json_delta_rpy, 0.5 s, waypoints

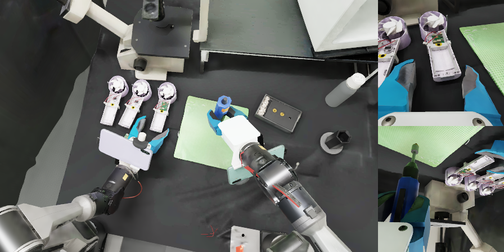R 349 -79 174, 64 34 -69, -49 87 -1, 31. L 349 115 18, 85 -32 -43, -36 -93 -1, 63. Camera 58 -14 881, 33 2 -94, 7 -100 0

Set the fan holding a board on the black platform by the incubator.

{"right": {"position": {"x": -0.2, "y": 0.2, "z": 0.0}, "rotation": {"roll": 0.1, "pitch": -0.1, "yaw": 0.0}, "grip": 0.00}, "left": {"position": {"x": 2.2, "y": 0.1, "z": -1.6}, "rotation": {"roll": -0.9, "pitch": -1.5, "yaw": 0.0}}}
